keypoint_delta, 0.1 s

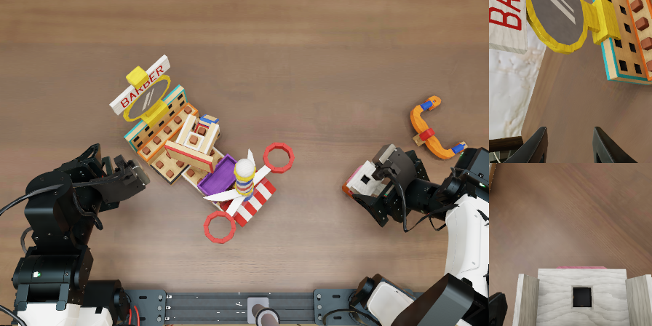R 261 794 209, -54 72 45, 66 3 75, 95. L -250 696 228, 0 50 87, 34 82 -47, 32. Camera 896, 1 96 29, 100 -1 0

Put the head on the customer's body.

R496507506500502502507495509 L500500500502504498499496502
